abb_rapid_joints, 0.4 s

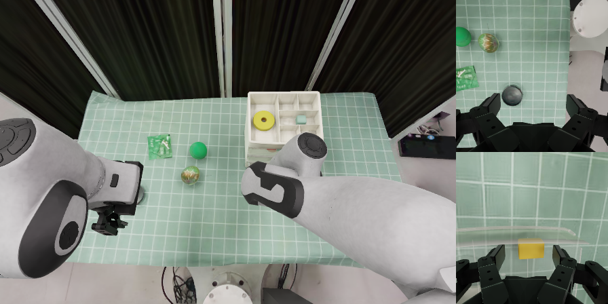R joints 13 17 3 -141 25 159 126, 465 -107 47, 0 18 -98, -4 98 18, 62. L joints 0 -40 0 -153 -1 113 46, 333 248 305, -1 -2 -100, -100 0 1, 85. Camera 233 5 869, 38 3 -92, 4 -100 -1
T_ROB_R: MoveAbsJ [13.4,16.9,2.7,-140.9,25.0,158.8,125.8], vmax, fine, tool0;
T_ROB_R: g_MoveTo 62.4;
T_ROB_L: MoveAbsJ [0.0,-39.6,0.3,-153.3,-0.9,113.4,45.7], vmax, fine, tool0;
T_ROB_L: g_MoveTo 84.9;

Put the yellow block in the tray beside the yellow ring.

T_ROB_R: MoveAbsJ [16.4,16.7,0.4,-140.9,21.2,158.5,131.2], vmax, fine, tool0;
